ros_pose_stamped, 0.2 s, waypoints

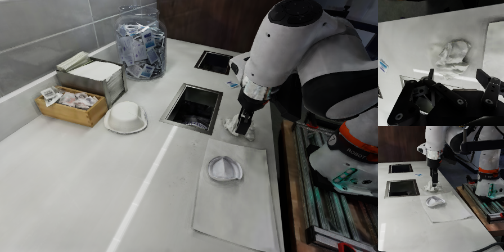R 328 28 63, 0 -39 -92, -1 92 -39, 88. Camera 379 516 416, 17 -73 -66, -94 -32 10
pose: {position: {x: 0.3283, y: 0.0284, z: 0.0631}, orientation: {x: -0.004, y: 0.980, z: -0.201, w: 0.001}}
gripper: {position: 0.0876}

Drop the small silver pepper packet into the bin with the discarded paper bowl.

pose: {position: {x: 0.3276, y: 0.0231, z: 0.0521}, orientation: {x: -0.006, y: 0.980, z: -0.199, w: 0.001}}
gripper: {position: 0.0880}
